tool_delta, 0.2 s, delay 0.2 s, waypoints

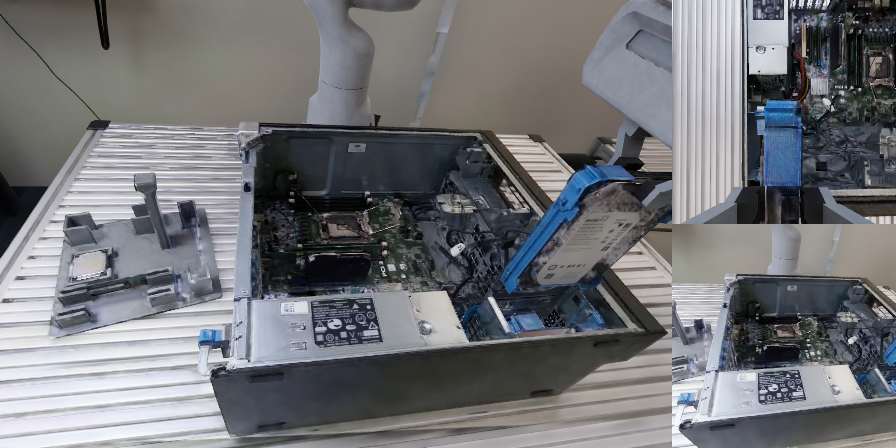R 267 148 235, 0 100 1, -14 -1 99, 22. Camera 477, 8 69 72, 99 -11 0

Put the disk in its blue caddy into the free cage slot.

R500498515502500500478
